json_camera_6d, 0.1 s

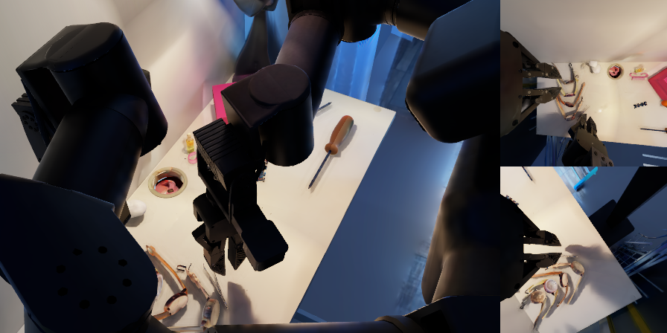R -37 154 877, -4 66 75, -88 34 -34, 16. L -205 81 792, 1 65 76, 88 35 -31, 22. Camera 818, -1 -65 -76
{"right": {"position": [-0.037, 0.154, 0.877], "rotation": [0.477, 0.668, -0.572, -0.878, 0.336, -0.340], "gripper": 0.016}, "left": {"position": [-0.205, 0.081, 0.792], "rotation": [0.468, -0.674, 0.571, 0.884, 0.353, -0.308], "gripper": 0.022}}

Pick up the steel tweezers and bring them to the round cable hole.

{"right": {"position": [-0.043, 0.165, 0.870], "rotation": [0.469, 0.666, -0.580, -0.881, 0.312, -0.355], "gripper": 0.016}, "left": {"position": [-0.205, 0.081, 0.792], "rotation": [0.467, -0.675, 0.572, 0.884, 0.352, -0.307], "gripper": 0.021}}
